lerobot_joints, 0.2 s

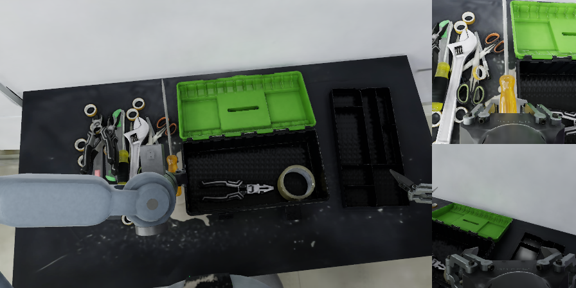R joints -129 51 108 123 51 -34 -50, 302 -440 285, 74 33 -59, 40 -92 -1, 103. L joints 145 52 -94 -130 -147 -10 -68, 365 68 106, 37 -7 -93, -3 -100 7, 29. Camera 145 -18 1014, 30 -3 -95, -11 -99 0
{"right_j1.pos": -129.2, "right_j2.pos": 50.6, "right_j3.pos": 108.2, "right_j4.pos": 123.1, "right_j5.pos": 51.1, "right_j6.pos": -34.3, "right_j7.pos": -50.4, "right_grip.pos": 100, "left_j1.pos": 144.9, "left_j2.pos": 51.7, "left_j3.pos": -93.6, "left_j4.pos": -129.5, "left_j5.pos": -147.2, "left_j6.pos": -10.3, "left_j7.pos": -68.0, "left_grip.pos": 28}

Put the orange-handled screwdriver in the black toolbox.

{"right_j1.pos": -129.2, "right_j2.pos": 50.6, "right_j3.pos": 108.2, "right_j4.pos": 123.1, "right_j5.pos": 51.1, "right_j6.pos": -34.3, "right_j7.pos": -50.4, "right_grip.pos": 100, "left_j1.pos": 142.9, "left_j2.pos": 52.6, "left_j3.pos": -92.8, "left_j4.pos": -128.3, "left_j5.pos": -145.5, "left_j6.pos": -1.5, "left_j7.pos": -65.6, "left_grip.pos": 0}
